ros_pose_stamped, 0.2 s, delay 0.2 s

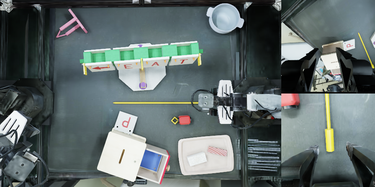R 0 -270 66, -1 27 -96, 100 -3 -1, 43. L -99 306 292, -14 -19 -97, 83 -55 -1, 31. Camera 4 -9 862, 4 1 -100, 0 -100 -1
right_pose: {position: {x: 0.0003, y: -0.2700, z: 0.0662}, orientation: {x: -0.710, y: -0.691, z: -0.092, w: 0.099}}
right_gripper: {position: 0.0435}
left_pose: {position: {x: -0.0989, y: 0.3063, z: 0.2916}, orientation: {x: 0.874, y: 0.471, z: -0.109, w: 0.052}}
left_gripper: {position: 0.0313}

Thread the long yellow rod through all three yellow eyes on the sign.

right_pose: {position: {x: 0.0005, y: -0.2766, z: 0.0570}, orientation: {x: -0.707, y: -0.696, z: -0.089, w: 0.089}}
right_gripper: {position: 0.0442}
left_pose: {position: {x: -0.0989, y: 0.3064, z: 0.2918}, orientation: {x: 0.874, y: 0.471, z: -0.109, w: 0.052}}
left_gripper: {position: 0.0320}
